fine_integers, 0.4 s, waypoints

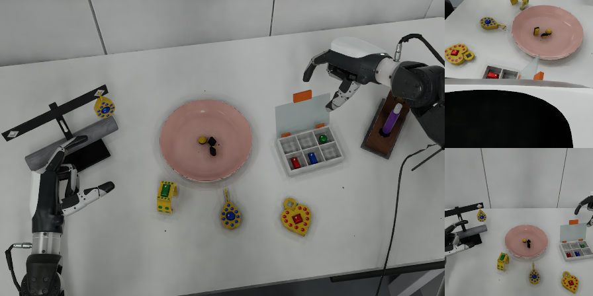R 573 -218 150, -28 69 -66, 93 38 0, 66, tips -63 109 176, -56 197 166, -41 122 106, -58 127 97, -85 124 93. L 463 231 176, 36 -93 11, 90 37 21, 88, tips -4 97 189, -5 208 179, 5 124 115, 23 129 113, 45 130 116. Camera -3 63 1093, 45 -7 -89, -14 -99 0
57348,-21806,15022,-13253,-19700,-6004,6569,-6293,10934,17579,-5613,19741,16588,-4058,12162,10555,-5843,12703,9710,-8528,12414,9277,46346,23145,17636,9848,11458,-8033,8834,-353,9671,18922,-535,20755,17925,466,12355,11461,2349,12927,11252,4464,13008,11634

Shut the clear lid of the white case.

58341,-20536,14622,-13179,-20186,-5628,7230,-6289,10961,17578,-5611,19716,16592,-4058,12162,10555,-5843,12703,9710,-8523,12413,9268,46348,23112,17747,9867,11461,-8044,8927,-356,9737,18925,-535,20587,17968,466,12355,11461,2349,12927,11251,4464,13008,11634
